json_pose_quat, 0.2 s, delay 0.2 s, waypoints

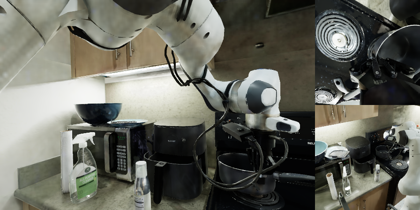R 585 -404 139, 5 4 -100, 94 33 6, 7. Camera 6 -292 391, 93 38 0, 38 -92 -3
{"arm": {"position": [0.585, -0.404, 0.139], "rotation": [0.011, 0.578, 0.815, 0.030], "gripper": 0.007}}

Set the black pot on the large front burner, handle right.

{"arm": {"position": [0.588, -0.404, 0.172], "rotation": [0.021, 0.580, 0.814, 0.029], "gripper": 0.000}}
